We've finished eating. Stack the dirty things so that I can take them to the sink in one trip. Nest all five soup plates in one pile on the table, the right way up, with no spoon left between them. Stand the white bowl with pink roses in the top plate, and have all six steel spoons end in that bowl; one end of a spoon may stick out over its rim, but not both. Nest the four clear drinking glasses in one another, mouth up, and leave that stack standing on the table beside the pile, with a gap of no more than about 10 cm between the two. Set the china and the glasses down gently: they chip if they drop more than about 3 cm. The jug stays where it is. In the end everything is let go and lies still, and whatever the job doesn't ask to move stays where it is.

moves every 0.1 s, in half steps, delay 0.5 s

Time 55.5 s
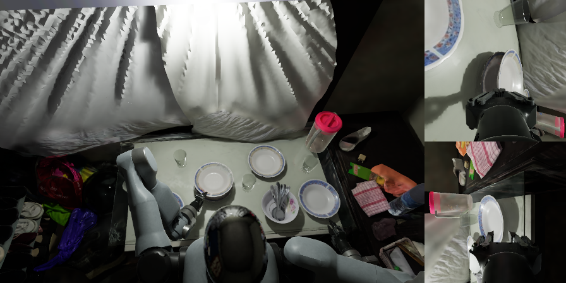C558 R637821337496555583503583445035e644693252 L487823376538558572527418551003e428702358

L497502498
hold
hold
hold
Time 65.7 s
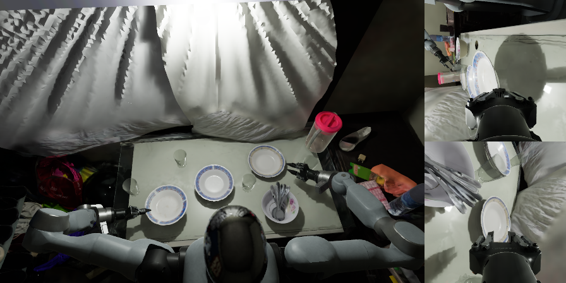C558 R594813406438554557472417548034e651722289 L420819350580552528450585483003e372696297

hold
hold
hold
hold
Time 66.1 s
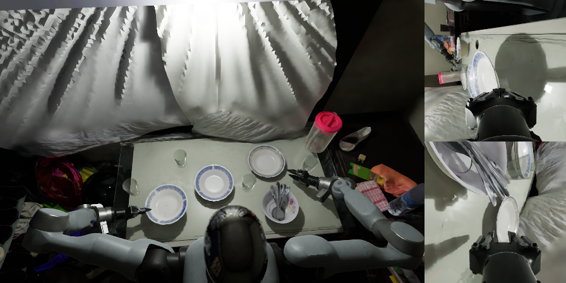C558 R597821404438554557460416536034e651725289 L420819351581552528451585484003e372696297

hold
L519490507
L537480516500496500497
L575462538499492502497
L605456547498490503497
L628460552499490502498
L633476551497490501497
L638484551497490501497
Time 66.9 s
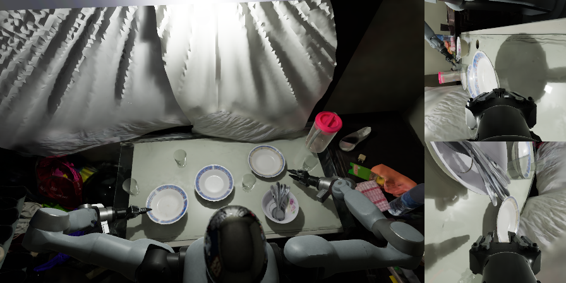C558 R597821403438554557460416536034e651725289 L422818352580552529451585483003e373694297

L637490553499490502497
L638494551499490502497e496548533
L635496552497490501497e509544560
L611512542498492499497
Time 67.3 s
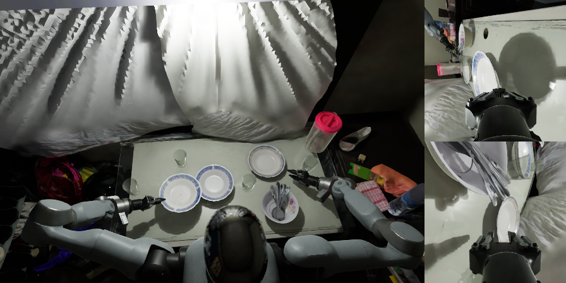C558 R597821403438554557460416536034e651725289 L441812363575555536450584477003e376687300

L586534528500496500497
L543554511
L514554504
L496544502
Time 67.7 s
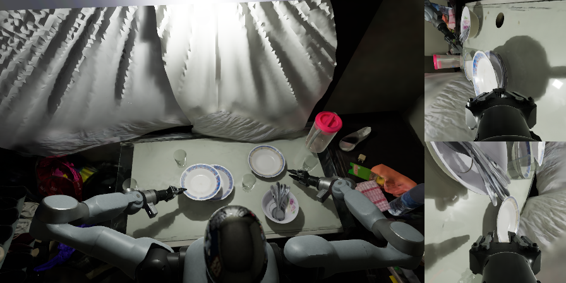C558 R597821403438554557460416536034e651725289 L464811375571557541450582472003e376692305

L499526502
L501512503502500501514
L500506500499500502512
L500502500499500502509
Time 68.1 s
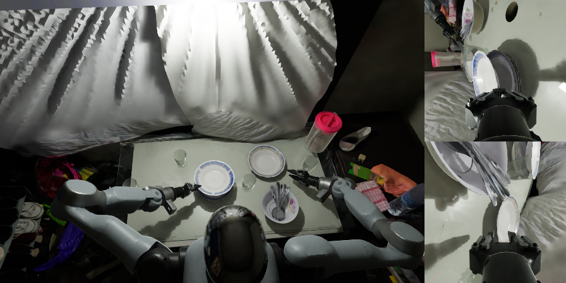C558 R597821403438554557460416536034e651725289 L482818381569557544452582470003e382700322

hold
hold
hold
R491512506 L488488493
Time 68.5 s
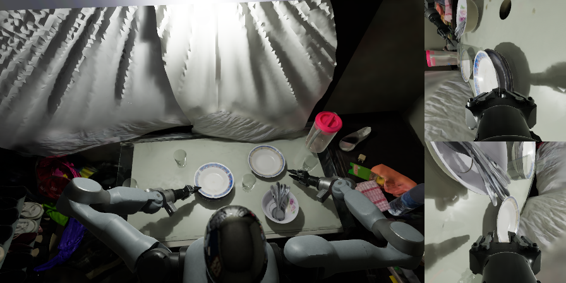C558 R597821403438554557460416536034e651725289 L481823381569557545452582469004e384703325

R483524515 L475478484
R470540526 L444460469
R464550534 L422444458497498498500
R463546533498500499494 L406456500481480493500
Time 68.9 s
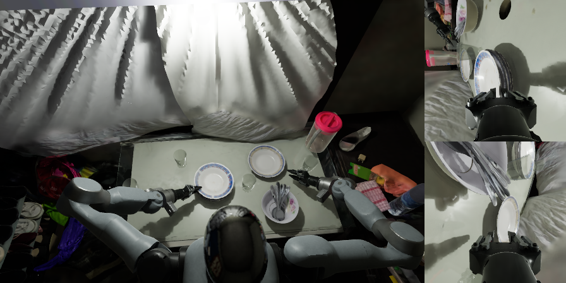C558 R597821403438554557460416536034e651725290 L481823381569557544452582469014e383703324

R467536529498500499494 L399476540467464489500e473492419
R479520522500502500493 L386484565464458489500e485494445
R489512514 L380486566463458488500
R497508508500500500472 L375486556463458488524
